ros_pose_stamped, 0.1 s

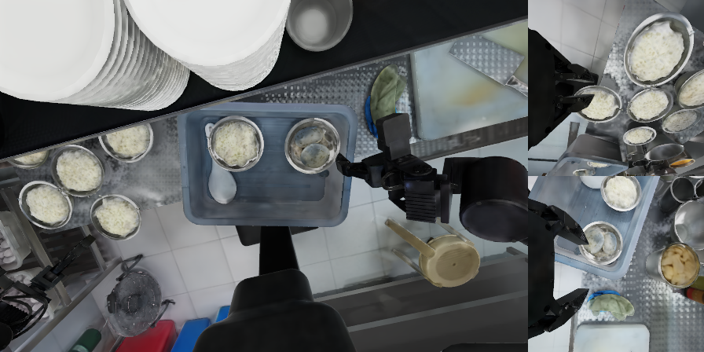R 230 -305 189, 19 2 -98, 9 -100 -1, 99. L 131 586 107, 32 -41 -85, 28 -82 50, 30. Camera 364 -81 805, -23 6 -97, -25 -97 0
right_pose: {position: {x: 0.2302, y: -0.3053, z: 0.1891}, orientation: {x: -0.994, y: -0.042, z: -0.096, w: 0.007}}
right_gripper: {position: 0.0986}
left_pose: {position: {x: 0.1314, y: 0.5863, z: 0.1066}, orientation: {x: 0.946, y: 0.180, z: 0.125, w: 0.238}}
left_gripper: {position: 0.0298}

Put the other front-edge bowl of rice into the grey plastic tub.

right_gripper: {position: 0.0981}
left_pose: {position: {x: 0.1363, y: 0.5814, z: 0.0927}, orientation: {x: 0.947, y: 0.174, z: 0.123, w: 0.241}}
left_gripper: {position: 0.0304}
